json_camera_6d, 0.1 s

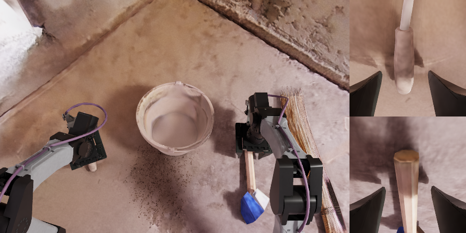R 255 130 1074, 0 38 92, 100 5 -2, 67. L -286 147 1062, -13 14 98, 93 -32 17, 67. Camera 1039, 0 -45 -89
{"right": {"position": [0.255, 0.130, 1.074], "rotation": [0.058, -0.923, 0.381, 0.998, 0.055, -0.018], "gripper": 0.067}, "left": {"position": [-0.286, 0.147, 1.062], "rotation": [-0.337, -0.938, 0.086, 0.932, -0.320, 0.169], "gripper": 0.067}}

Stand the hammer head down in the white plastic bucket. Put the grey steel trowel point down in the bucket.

{"right": {"position": [0.255, 0.134, 1.079], "rotation": [0.048, -0.923, 0.382, 0.999, 0.043, -0.021], "gripper": 0.061}, "left": {"position": [-0.287, 0.152, 1.068], "rotation": [-0.321, -0.942, 0.097, 0.939, -0.303, 0.165], "gripper": 0.060}}
